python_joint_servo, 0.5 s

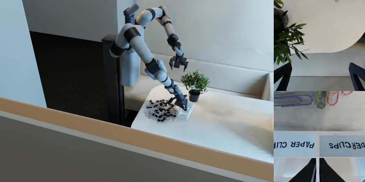R joints -56 18 -106 -81 -61 18 -47, 462 -38 43, 49 -6 -87, 13 99 1, 3. L joints -53 74 -75 -141 -8 59 -58, 341 192 224, -2 2 -100, -100 -3 2, 89. Torso joints 680. Base. Camera 645 -1594 1248, -28 78 -56, 94 33 0
right.servo_j([-0.979, 0.312, -1.849, -1.421, -1.065, 0.309, -0.818])
right.gripper.move(0.003)
left.servo_j([-0.927, 1.286, -1.308, -2.464, -0.133, 1.032, -1.016])
left.gripper.move(0.089)
torso.move(0.680)
base.move(0.000, 0.000, 0.000)

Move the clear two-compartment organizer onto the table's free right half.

right.servo_j([-1.009, 0.323, -1.851, -1.451, -1.054, 0.309, -0.841])
right.gripper.move(0.000)
base.move(0.000, 0.000, 0.001)
